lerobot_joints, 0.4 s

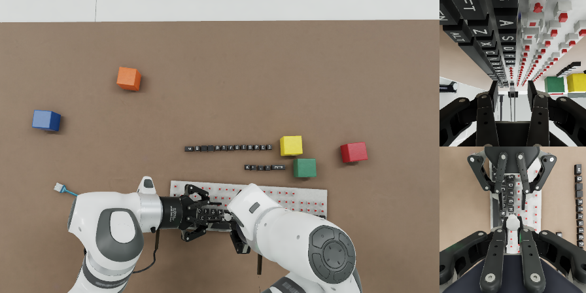R joints 43 -10 -1 -137 21 142 -58, 372 -17 148, 3 35 -94, 100 -7 0, 15. L joints -15 1 -21 -143 -89 133 -43, 373 19 63, -6 -83 -55, 100 -7 1, 41. Camera 457 4 867, 11 0 -99, -1 -100 0
{"right_j1.pos": 42.6, "right_j2.pos": -9.6, "right_j3.pos": -1.1, "right_j4.pos": -137.0, "right_j5.pos": 21.1, "right_j6.pos": 141.7, "right_j7.pos": -58.4, "right_grip.pos": 17, "left_j1.pos": -14.6, "left_j2.pos": 0.9, "left_j3.pos": -21.1, "left_j4.pos": -142.9, "left_j5.pos": -89.0, "left_j6.pos": 133.4, "left_j7.pos": -43.4, "left_grip.pos": 47}

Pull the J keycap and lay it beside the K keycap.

{"right_j1.pos": 42.3, "right_j2.pos": -10.3, "right_j3.pos": -0.7, "right_j4.pos": -137.9, "right_j5.pos": 21.1, "right_j6.pos": 142.0, "right_j7.pos": -58.3, "right_grip.pos": 0, "left_j1.pos": -16.4, "left_j2.pos": -0.6, "left_j3.pos": -22.8, "left_j4.pos": -141.7, "left_j5.pos": -87.9, "left_j6.pos": 136.0, "left_j7.pos": -48.7, "left_grip.pos": 48}
